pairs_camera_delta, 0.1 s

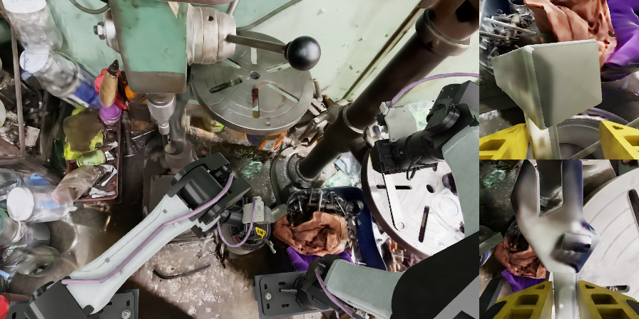R 313 1 624, 1 15 99, 99 -14 1, 17. L 65 190 865, 80 32 52, -3 87 -49, 51. Camera 1013, 19 -42 -89

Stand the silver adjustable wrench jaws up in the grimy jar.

R: position x=+0 y=+0 z=+0 grip=-17 | L: position x=-2 y=+1 z=+1 rotation rx=-0.1 ry=-0.1 rz=+0.0 grip=+1
